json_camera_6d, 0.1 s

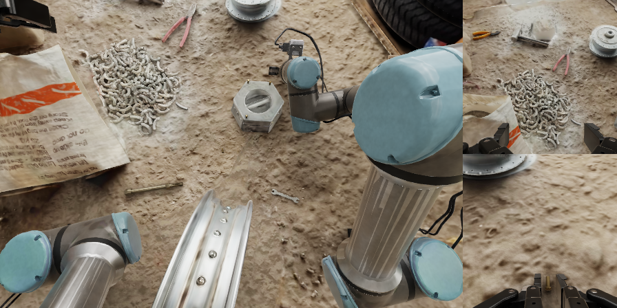R 196 -298 879, 6 -32 94, 100 7 -4, 21. L -335 -209 397, 1 -24 97, 100 1 -1, 88. Camera 770, 0 -29 -96
{"right": {"position": [0.196, -0.298, 0.879], "rotation": [0.058, -0.943, -0.328, 0.996, 0.075, -0.040], "gripper": 0.021}, "left": {"position": [-0.335, -0.209, 0.397], "rotation": [0.004, -0.971, -0.238, 1.000, 0.006, -0.008], "gripper": 0.088}}

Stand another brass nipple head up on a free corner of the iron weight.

{"right": {"position": [0.196, -0.297, 0.881], "rotation": [0.057, -0.943, -0.327, 0.996, 0.075, -0.041], "gripper": 0.000}, "left": {"position": [-0.335, -0.209, 0.397], "rotation": [0.004, -0.971, -0.238, 1.000, 0.006, -0.008], "gripper": 0.088}}
